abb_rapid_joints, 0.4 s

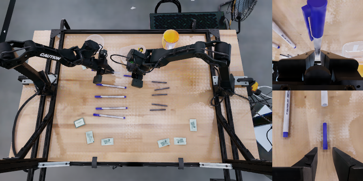R joints -10 117 76 -21 -3 -3, 86 8 34, 5 46 -89, 99 -12 0, 20. L joints 30 90 29 14 26 25, 97 122 43, -9 -75 -65, 99 -11 -1, 8. Camera -309 -17 972, 31 1 -95, 1 -100 -1
T_ROB_R: MoveAbsJ [-10.4,117.4,76.4,-21.1,-2.6,-3.4], vmax, fine, tool0;
T_ROB_R: g_MoveTo 19.9;
T_ROB_L: MoveAbsJ [29.9,90.0,29.0,13.5,26.4,25.1], vmax, fine, tool0;
T_ROB_L: g_MoveTo 8.0;

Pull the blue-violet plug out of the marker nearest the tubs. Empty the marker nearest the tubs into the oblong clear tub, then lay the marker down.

T_ROB_R: MoveAbsJ [-10.4,117.3,76.5,-21.1,-2.6,-3.4], vmax, fine, tool0;
T_ROB_R: g_MoveTo 20.8;
T_ROB_L: MoveAbsJ [29.1,89.5,33.3,9.2,21.4,19.8], vmax, fine, tool0;
T_ROB_L: g_MoveTo 0.0;
